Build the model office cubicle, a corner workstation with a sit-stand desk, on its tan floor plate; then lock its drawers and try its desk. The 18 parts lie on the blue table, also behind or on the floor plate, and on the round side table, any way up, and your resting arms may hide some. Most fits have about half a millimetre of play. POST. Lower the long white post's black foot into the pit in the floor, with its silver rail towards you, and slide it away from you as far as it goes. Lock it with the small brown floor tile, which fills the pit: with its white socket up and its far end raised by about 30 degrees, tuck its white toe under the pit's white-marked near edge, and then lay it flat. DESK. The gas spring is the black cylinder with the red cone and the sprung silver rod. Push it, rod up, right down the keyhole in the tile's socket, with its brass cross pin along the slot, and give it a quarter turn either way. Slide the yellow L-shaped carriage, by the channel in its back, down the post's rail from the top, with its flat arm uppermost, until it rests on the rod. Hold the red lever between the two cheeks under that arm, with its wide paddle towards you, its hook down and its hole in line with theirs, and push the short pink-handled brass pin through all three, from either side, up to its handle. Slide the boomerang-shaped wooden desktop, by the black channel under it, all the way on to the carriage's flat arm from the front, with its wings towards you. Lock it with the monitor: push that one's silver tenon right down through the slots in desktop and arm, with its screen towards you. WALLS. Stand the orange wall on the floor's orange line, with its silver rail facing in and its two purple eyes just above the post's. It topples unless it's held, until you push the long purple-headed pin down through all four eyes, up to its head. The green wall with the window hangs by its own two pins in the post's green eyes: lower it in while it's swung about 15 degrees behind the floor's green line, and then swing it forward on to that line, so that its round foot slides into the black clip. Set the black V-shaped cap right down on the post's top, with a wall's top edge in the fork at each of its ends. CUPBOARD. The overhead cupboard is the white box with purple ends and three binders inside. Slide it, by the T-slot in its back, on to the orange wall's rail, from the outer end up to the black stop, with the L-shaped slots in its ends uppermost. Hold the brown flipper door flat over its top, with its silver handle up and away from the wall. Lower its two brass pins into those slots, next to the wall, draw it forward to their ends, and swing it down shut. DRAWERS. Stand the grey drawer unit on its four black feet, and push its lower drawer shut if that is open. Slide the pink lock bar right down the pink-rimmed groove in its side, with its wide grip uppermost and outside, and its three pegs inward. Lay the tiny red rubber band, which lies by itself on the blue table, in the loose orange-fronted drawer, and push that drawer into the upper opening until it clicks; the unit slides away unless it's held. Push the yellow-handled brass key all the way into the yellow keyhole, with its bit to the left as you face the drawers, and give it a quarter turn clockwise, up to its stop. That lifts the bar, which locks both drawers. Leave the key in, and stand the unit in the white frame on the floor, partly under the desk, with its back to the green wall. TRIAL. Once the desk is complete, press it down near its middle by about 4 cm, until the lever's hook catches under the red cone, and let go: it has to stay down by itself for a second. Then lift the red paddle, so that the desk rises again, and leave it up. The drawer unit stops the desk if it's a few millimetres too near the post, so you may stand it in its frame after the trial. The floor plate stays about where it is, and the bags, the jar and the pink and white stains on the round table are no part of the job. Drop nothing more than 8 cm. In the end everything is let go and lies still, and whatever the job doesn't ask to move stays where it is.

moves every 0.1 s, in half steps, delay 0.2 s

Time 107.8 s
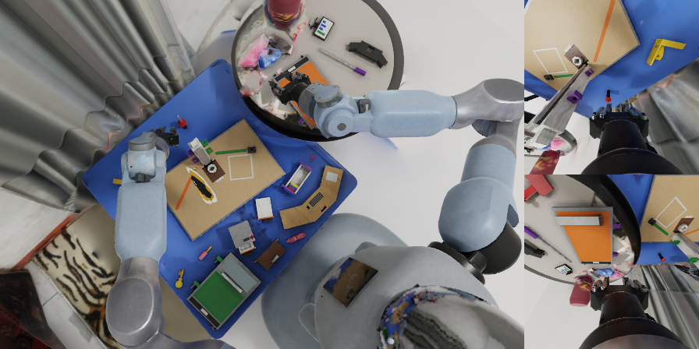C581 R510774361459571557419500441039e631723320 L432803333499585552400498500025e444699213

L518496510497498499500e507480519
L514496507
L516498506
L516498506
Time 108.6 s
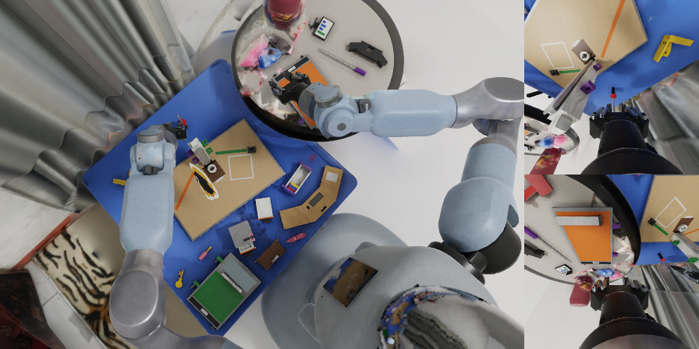C581 R510774361459571557419500441039e631722320 L437802335498586551400499498025e446696217

hold
L503500501
L505500502
L505500502
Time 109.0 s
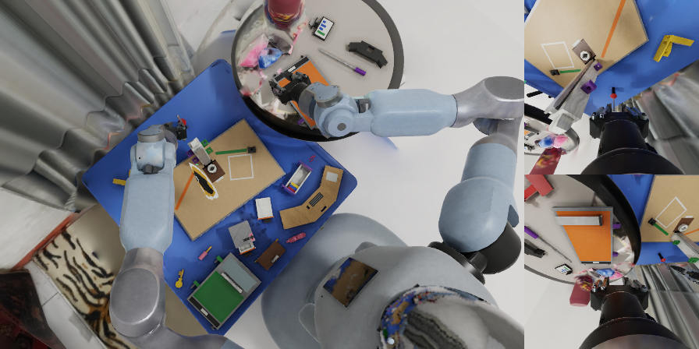C581 R510774361459571557419500441039e631722321 L437802336498586551400499498025e446695217

L505500502
L505498502
L503498503
hold
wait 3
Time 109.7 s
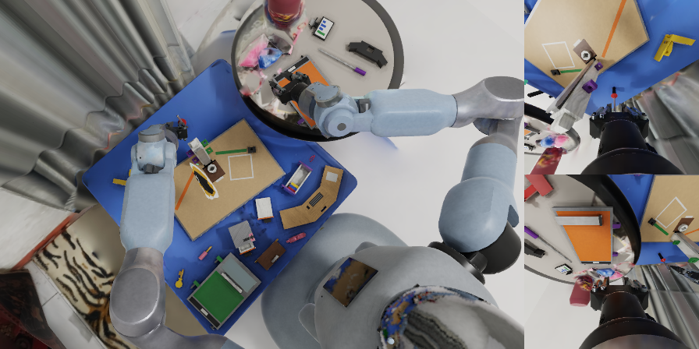C581 R510774361459571557419500441039e631722321 L438802336498586551400499498025e446695218

L502516510
L504528518497500499500
L506530513
L497524508
L494522507
L499520507
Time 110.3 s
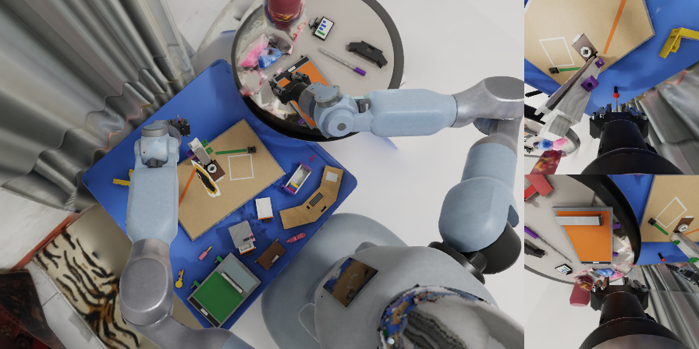C581 R510774361459571557419500441039e631722321 L439805339499587550400500499025e449698222

L501518506
L498516505
L498510501
L498510501
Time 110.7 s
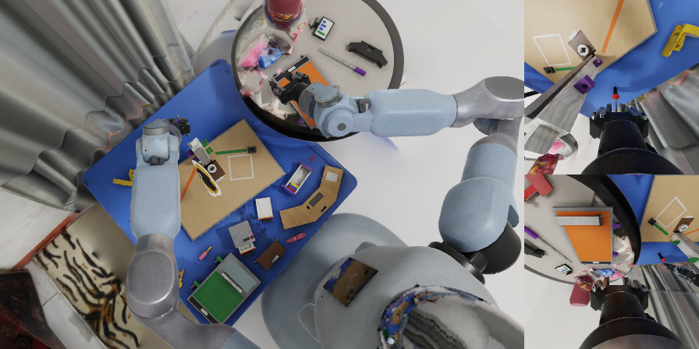C581 R510774361459571557419500441039e631722321 L438808341499587550400500498025e451700224

L499512503
L500514504
L501510502500500500476
L500504500500500500476
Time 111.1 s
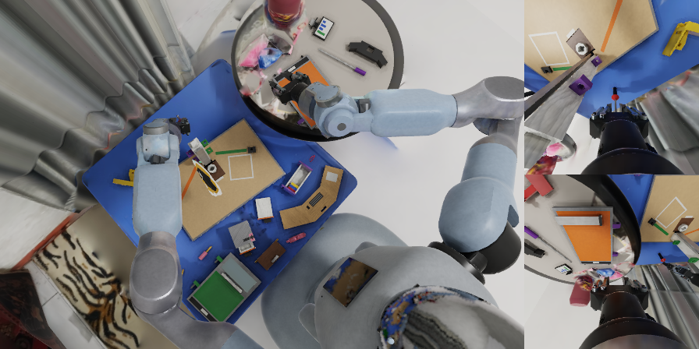C581 R510774361459571557419500441039e631722321 L438810341499587550400500498025e452701225

L499502498500500500485
L499504498
hold
hold
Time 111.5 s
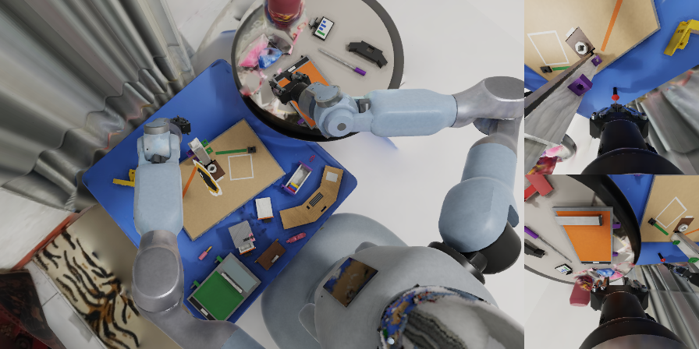C581 R510774361459571557419500441039e631722321 L438811342499587550400500498006e453702226

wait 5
R489508490511492491500 L501476497
R477518478519484480500 L501450497
R465526457521478479500 L471456513502488499496
R464524455523478483500 L440474528503478501496
R478518466513486490500 L451494518501482502496
R475518461512486492500e476502509 L455494498500478500496
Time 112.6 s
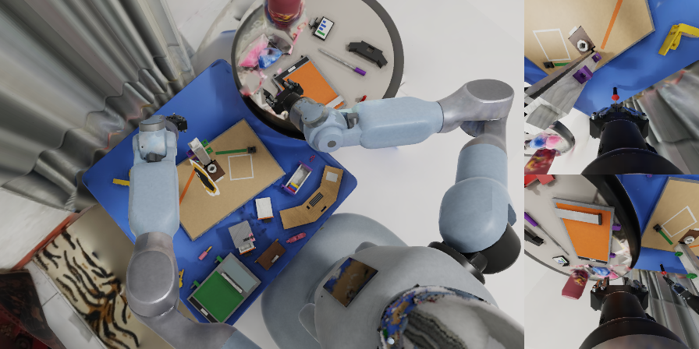C581 R505777356460568562427518434039e625727321 L435805343496587550400500493006e451699225

R468516455520480491500e469504510 L450492483500470500496
R473518455515484493500 L460492485502478499496
R476516456515484493500 L475490470502480499496
R469516451519480493500 L478484453502474499496
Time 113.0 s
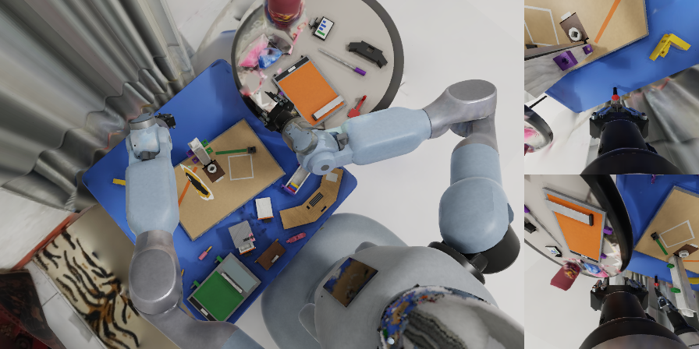C581 R500781347457563565437530428039e619729322 L424804342487587548403499476006e452701225

R475522450513482494500 L489484461501480497496e474482462
R477520455514484496500e477502506 L503482459501480497496e474478462
R474520453518480496500e472502506 L503476444501476502496
R474520453515482495500 L503478444502480499496
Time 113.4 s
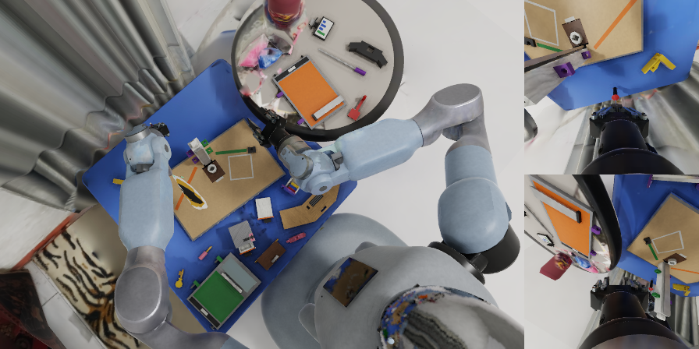C581 R494783339451558565446539425039e615732321 L420804334481587546408500462006e447700218

R479520455514484496500 L521480449502482499496
R476516452516480497500 L528476445502478499496
R478522453516480497500 L532480446502480499496
R479520455516482497500 L537482446502480499496
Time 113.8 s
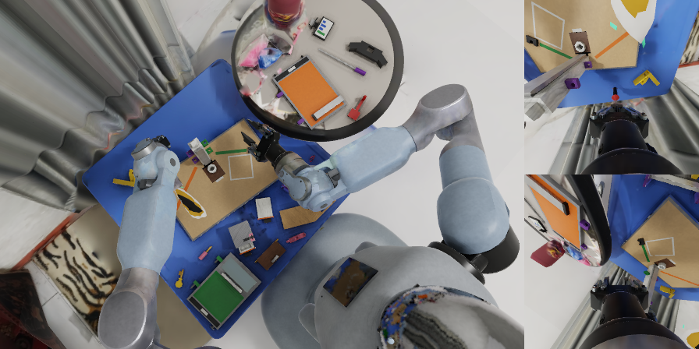C581 R489786328443550565458550424039e610734321 L420800320471586541417498444006e442698207

R480522452517480499500 L545486444502478499496
R480520452515480500500e476500505 L547486450502480499496
R485524454514480498500e477496506 L553490453501480497496
R481518454515478500500 L559490455501476497496
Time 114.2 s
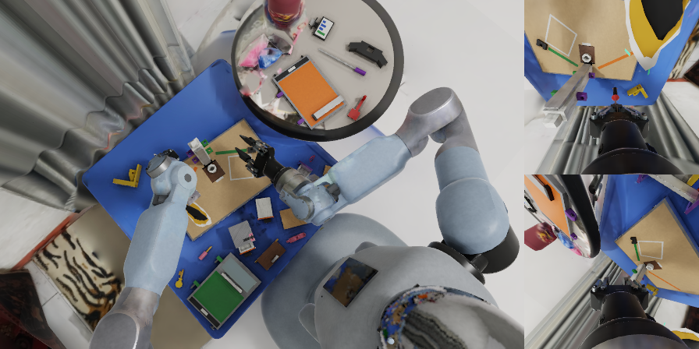C581 R484790318434543561470559426039e606736320 L426797308463586536428498431006e439699199

R484522457513480500500 L557490461502478499496
R486522456515480500500 L563492469502478499496e507526501
R488526450518478501500 L568496471500476500496e510528513
R492524459513480500500 L566498481501480497496
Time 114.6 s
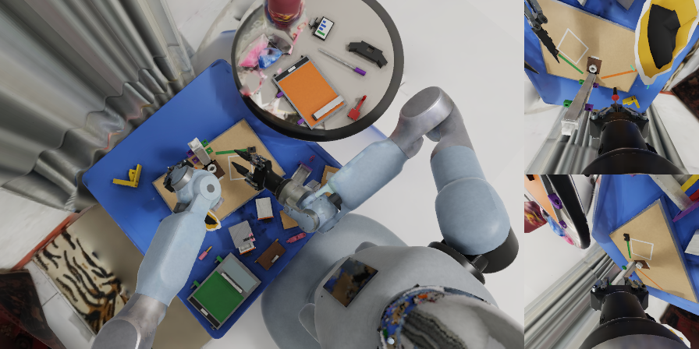C581 R480793308425536555480567429039e603736321 L435796299457586529441498419006e439701197

R494526459513478500500 L568496491501480497496
R493524455517474503500 L567496493502472499496
R499526463513482499500e464486512 L560498501502482499496e514486555
R502528466513480500500e457480516 L556496512500480500496e521476570
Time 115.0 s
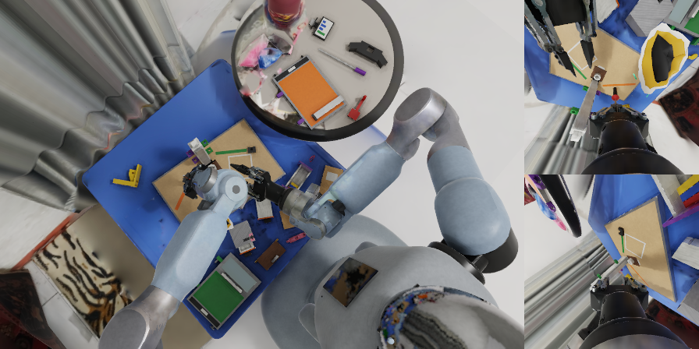C581 R478797298416529545490574434039e599736321 L447796294452586521458498409006e442705202

R496524453518472505500 L549488520499470503496
R505526473513482499500 L541492523502482499496
R508526474511482499500e463482510 L520496528502484499496e523482551
R506520471512478503500e450478512 L510500531501478502496e530476561
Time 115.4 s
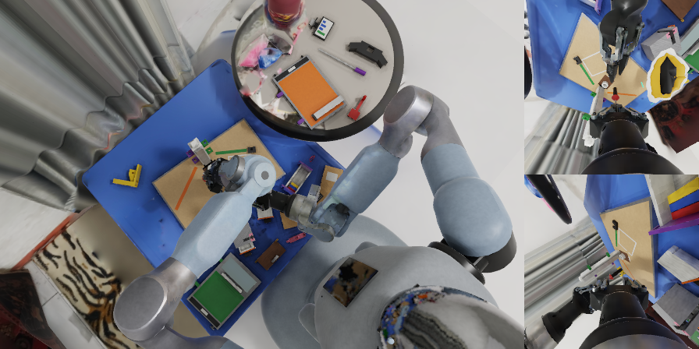C581 R478803290409525534500580441039e593733323 L459796296450586513473499404006e447705215

R510526473513480500500 L509492540502484504496
R502512490507490501500 L497504523501492502496
R499504498e465488505 L487512515
Re460484505 L490516511e507488515
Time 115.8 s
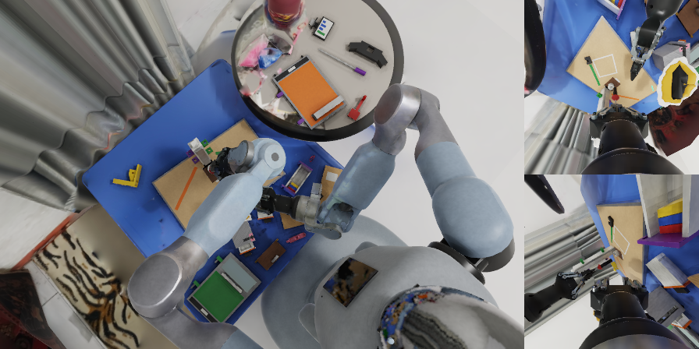C581 R480807284405522524506584447039e586731325 L462796301449586507484499401006e452703225

L493512510e508482516
L490504511
L489504509
Re477492502 L493506510
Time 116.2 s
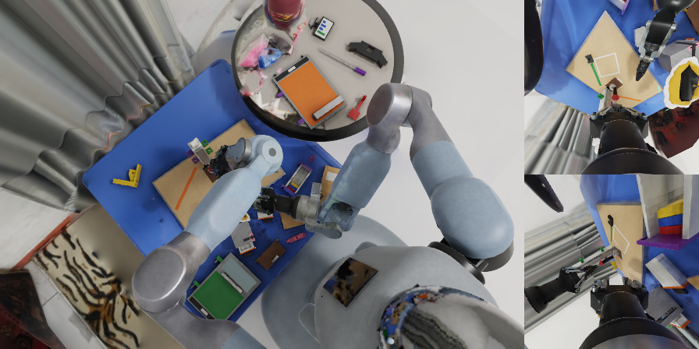C581 R480807284405521523506585447039e582729325 L461799303449586507485499401005e453702227

Re474490501 L496508506
L496508506e506490513
L498504505e505488511
L495494504
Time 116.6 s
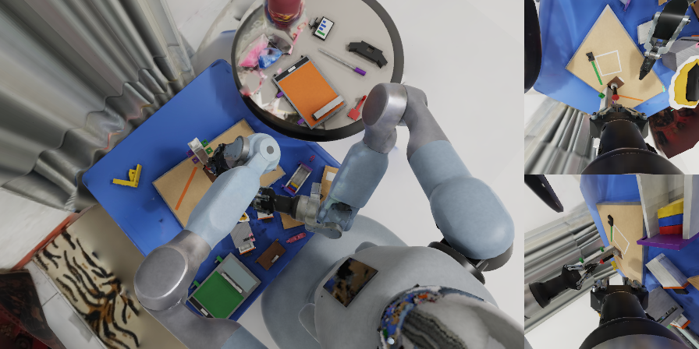C581 R480807284405521523506585447039e579728325 L460801304449586507485499401005e454703228

L497494503
L497496503
L499496503
L499496503
L499496503
L499494503
L499494503
L499496503
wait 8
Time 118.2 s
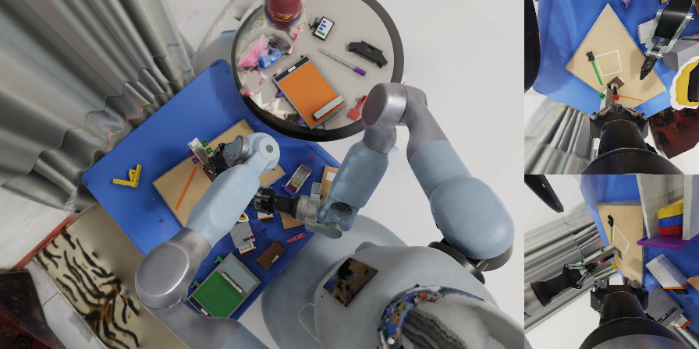C581 R480807284405521523506585447039e579728325 L459802305449586507485499401005e454701228

L506482495501506502496
L516466491502514504496
L523464483503526507496
L529472478504534509496
L533480476503536505496
L532482479503536505496
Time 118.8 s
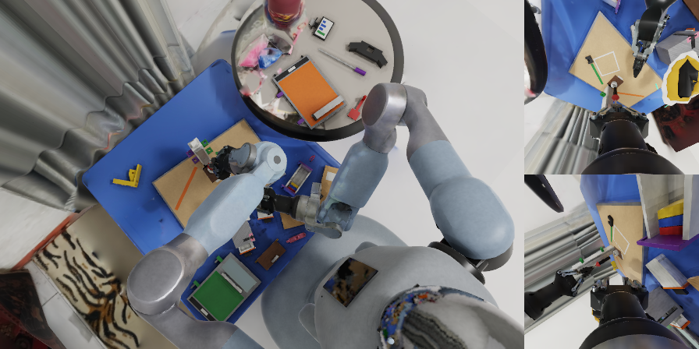C581 R480807284405521523506585447039e579728325 L462796304447584514476501403005e452697227

L525484482502536504496
L523488483499538503496
L508490490498536501496
L504496494496536500496
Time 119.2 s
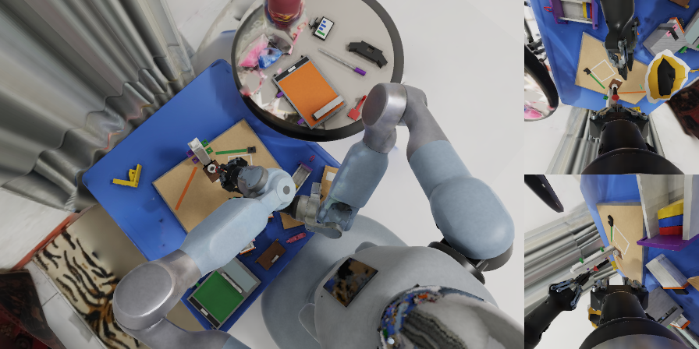C581 R480807284405521523506585447039e579728325 L469792300450581531448501414005e447691220

L489502501495534498496
L481508507494534496496
L464518512494528496496
L457522517494520496496
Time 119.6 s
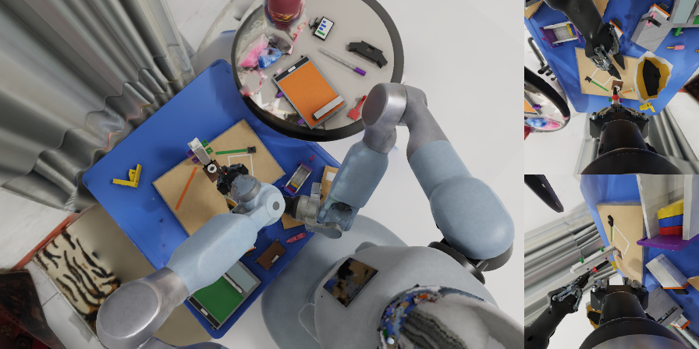C581 R480807284405521523506585447039e579728325 L470792300462583541427500432005e443687213

L457522517494512496496
L469518514
L479520512
L488520508
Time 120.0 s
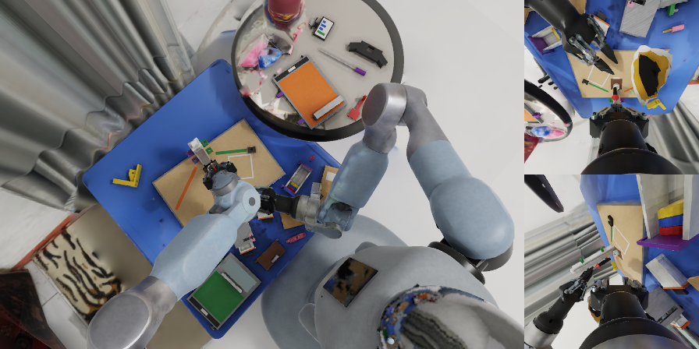C581 R480807284405521523506585447039e579728325 L464795304470585543418500442005e441685208

L492518506
L494516505
L494514505
L495514504
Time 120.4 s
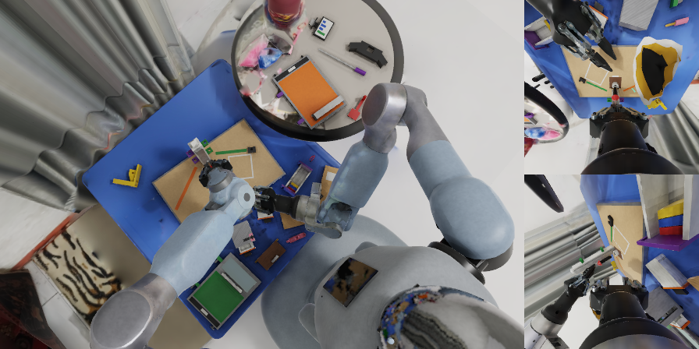C581 R480807284405521523506585447039e579728325 L461798306470585543418500442005e441686209

L494514505e502518499
L497512503e502518499
L498508501
L496502500
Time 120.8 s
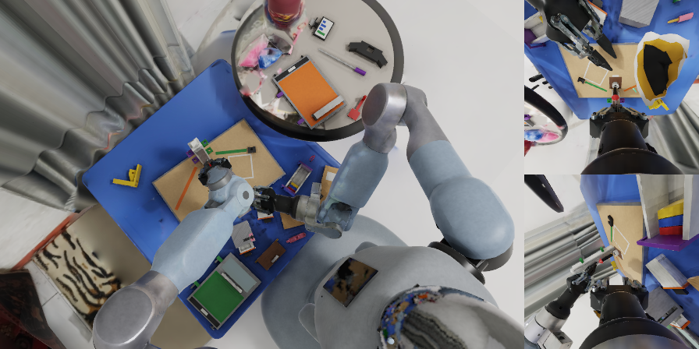C581 R480807284405521523506585447039e579728325 L461801307470585543418500443005e441688210

L497502499
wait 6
L497502497
L497502497496498502496
L497506497
L503508501
L503508501
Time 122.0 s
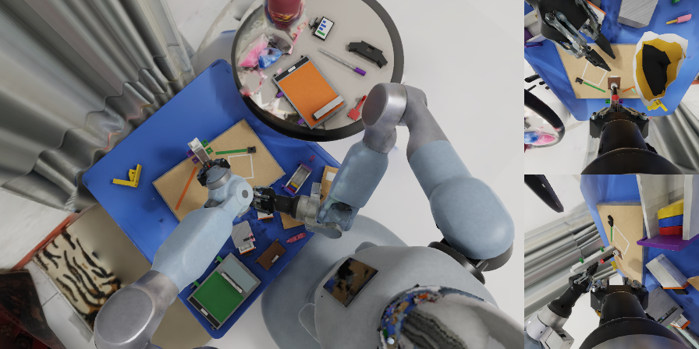C581 R480807284405521523506585447039e579728325 L459802306469586541419499442005e442689210

L503504501
hold
hold
L503504501
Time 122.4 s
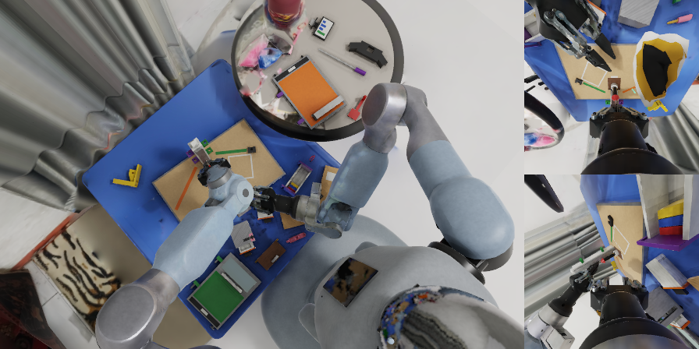C581 R480807284405521523506585447039e579728325 L460803306469586541419498441005e442690211

L503508501
L503510501
L503510501
L502514499
L503516497
L503512497
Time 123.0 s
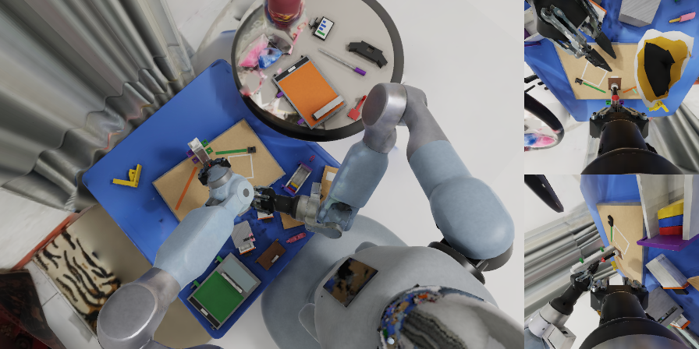C581 R480807284405521523506585447039e579728325 L460803307469586541419498441005e442690211

L504506498
L504504498
L504504498
L503504497
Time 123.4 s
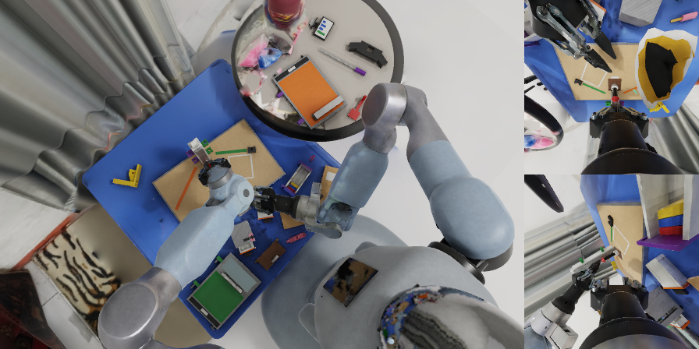C581 R480807284405521523506585447039e579728325 L460805307469586541419498442005e442691211

L503504497
L504504498
L504504498
L503504497
L503504497
L503504497
L504504498
L504504498
L502498499
L498492501
L498492501
L501496502
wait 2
L503496497500502500496
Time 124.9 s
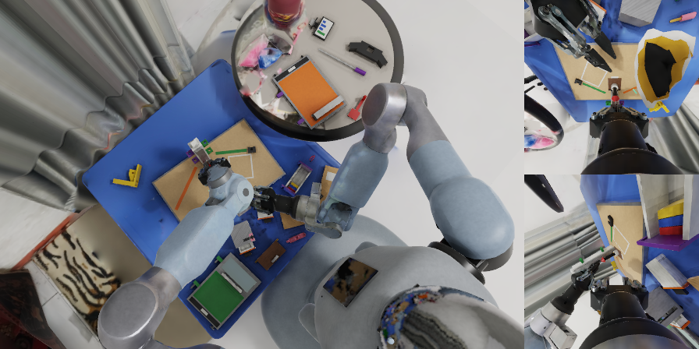C581 R480807284405521523506585447039e579728325 L460804307469586541419498442005e442691211

L506496495502506499496
L506496495
L505500496
L503502497
L503502497
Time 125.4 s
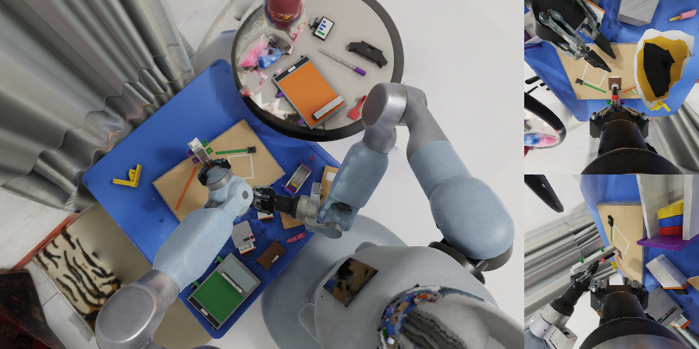C581 R480807284405521523506585447039e579728325 L460803307470585542418499443005e442690210

L503502497
L503502497
L503502497
L501502497
hold
L501506497
L501510497
L501514497
L498514496
L498514496
L500512500
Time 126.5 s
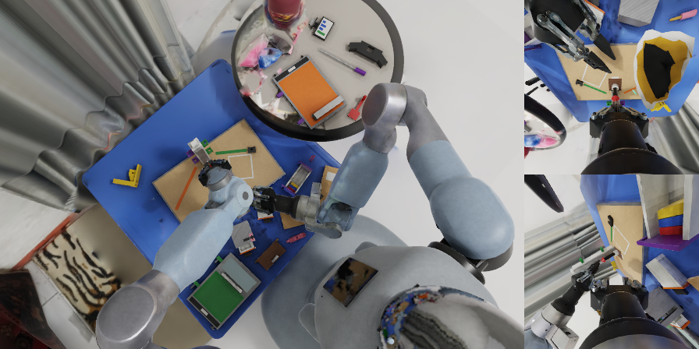C581 R480807284405521523506585447039e579728325 L460805306470586543417499444005e442690210

L498506501
L498504501
hold
hold
